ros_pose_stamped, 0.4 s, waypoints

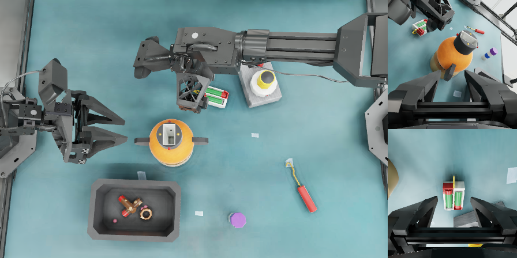R 95 -4 44, -6 -21 -98, 96 -29 0, 56. L -17 171 131, 0 -90 -44, -85 -23 48, 39. Camera -151 35 781, 20 -2 -98, 0 -100 2
right_pose: {position: {x: 0.0952, y: -0.0036, z: 0.0442}, orientation: {x: 0.797, y: 0.594, z: -0.086, w: 0.065}}
right_gripper: {position: 0.0561}
left_pose: {position: {x: -0.0171, y: 0.1712, z: 0.1307}, orientation: {x: 0.744, y: -0.410, z: 0.254, w: 0.463}}
left_gripper: {position: 0.0392}

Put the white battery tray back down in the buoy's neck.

right_pose: {position: {x: 0.0952, y: -0.0035, z: 0.0445}, orientation: {x: 0.798, y: 0.594, z: -0.086, w: 0.065}}
right_gripper: {position: 0.0560}
left_pose: {position: {x: -0.0269, y: 0.1720, z: 0.1007}, orientation: {x: 0.672, y: -0.533, z: 0.311, w: 0.410}}
left_gripper: {position: 0.0400}
